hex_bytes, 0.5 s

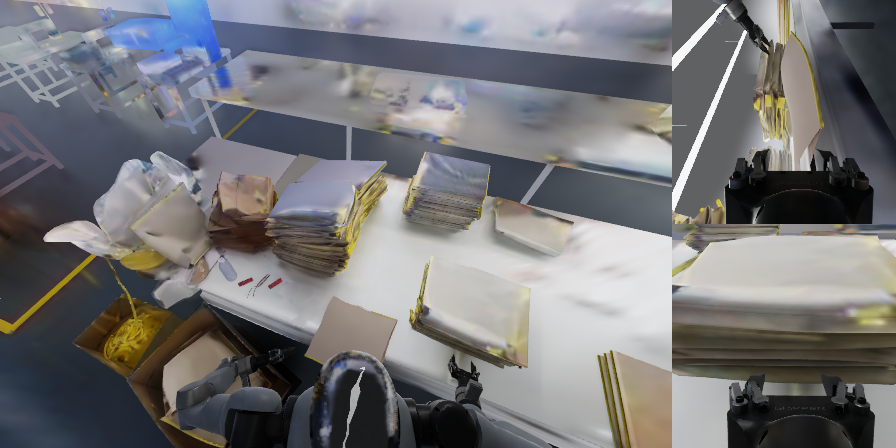R 494 1251 285, 33 57 75, 92 0 -40, 69. L -228 1335 344, 95 1 30, -1 100 0, 54. Camera 1371, -2 77 63, 100 3 0

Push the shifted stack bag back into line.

80180277F7FE8027FF52C800800800800800800746
